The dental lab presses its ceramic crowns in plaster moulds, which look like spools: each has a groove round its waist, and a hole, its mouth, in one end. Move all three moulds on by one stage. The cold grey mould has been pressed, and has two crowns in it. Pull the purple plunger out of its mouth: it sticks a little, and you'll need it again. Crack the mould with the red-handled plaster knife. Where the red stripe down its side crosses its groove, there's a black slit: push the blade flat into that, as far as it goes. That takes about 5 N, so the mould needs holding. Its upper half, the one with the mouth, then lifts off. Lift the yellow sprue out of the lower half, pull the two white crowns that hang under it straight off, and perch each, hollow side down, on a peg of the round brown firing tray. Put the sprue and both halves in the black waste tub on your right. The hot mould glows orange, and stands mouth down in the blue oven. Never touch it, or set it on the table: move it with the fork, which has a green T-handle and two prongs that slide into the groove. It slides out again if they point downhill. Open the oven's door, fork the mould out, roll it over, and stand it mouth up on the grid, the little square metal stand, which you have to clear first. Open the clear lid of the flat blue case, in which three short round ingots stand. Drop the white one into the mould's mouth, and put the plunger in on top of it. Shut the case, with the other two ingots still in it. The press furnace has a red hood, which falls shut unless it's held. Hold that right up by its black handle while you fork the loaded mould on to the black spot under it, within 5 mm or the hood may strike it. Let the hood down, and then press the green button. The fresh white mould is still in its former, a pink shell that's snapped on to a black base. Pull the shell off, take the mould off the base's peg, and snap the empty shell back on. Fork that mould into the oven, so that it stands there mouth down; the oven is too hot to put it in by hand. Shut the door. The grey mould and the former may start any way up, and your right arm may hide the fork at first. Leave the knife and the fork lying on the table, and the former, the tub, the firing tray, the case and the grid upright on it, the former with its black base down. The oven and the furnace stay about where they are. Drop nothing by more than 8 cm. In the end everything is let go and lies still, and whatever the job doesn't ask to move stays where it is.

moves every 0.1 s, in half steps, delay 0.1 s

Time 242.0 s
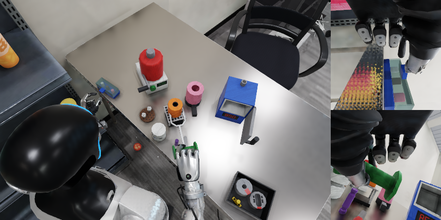C563 R517677298485568571514573433020e507654218 L431691359560471575425512565025e411670286

L505508511498494488500
L510502512500498492500
L518498511
L519496509
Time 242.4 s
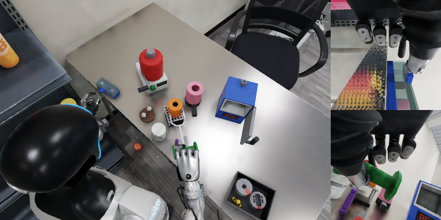C563 R517677298485568571514573433020e507654218 L430691361555469577423515562025e414671287

L518498503
L515498500
L515498500
L515498500
L515498500
L515498500
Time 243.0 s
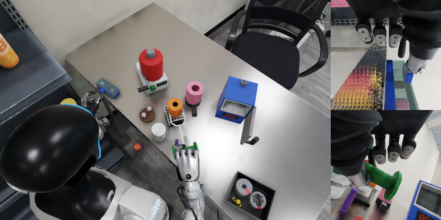C563 R517677298485568571514573433020e507654218 L431691362555469577423516562025e415671288

L511498501
L506500500
L504500499
hold
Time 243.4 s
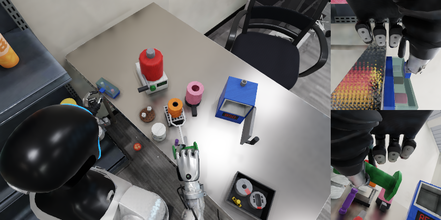C563 R517677298485568571514573433020e507654218 L433691362556468576424516563025e415671288

hold
hold
L504496507
L508494512
L509494516
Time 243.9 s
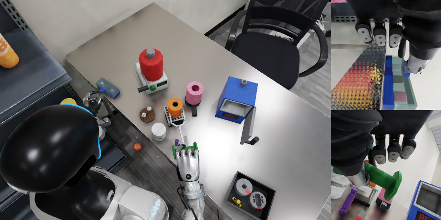C563 R517677298485568571514573433020e507654218 L434690363557467576424516563025e416671288

L503500510
L502500508
L505500509
L507496515
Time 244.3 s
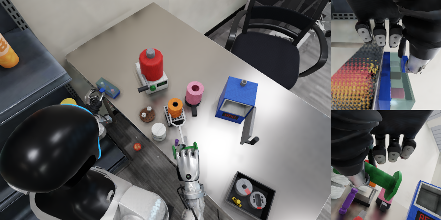C563 R517677298485568571514573433020e507654218 L435690364557468576424516563025e417670290

L506498513
L500500508
hold
hold
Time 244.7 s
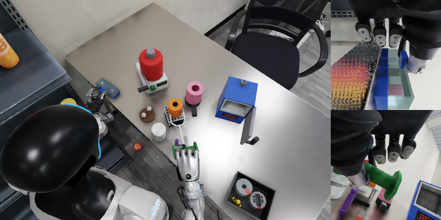C563 R517677298485568571514573433020e507654218 L436689366557468576424516563025e418670291

hold
L499500502498500501482
L499500502498500501482
L500498500500500500492
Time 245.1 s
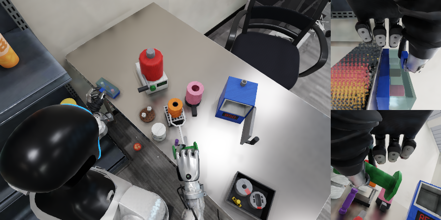C563 R517677298485568571514573433020e507654218 L435689366556469576424516563018e418670291

L500498500500500500494
L500498500500500500494
L500500500500500500494
L499498498502500499504
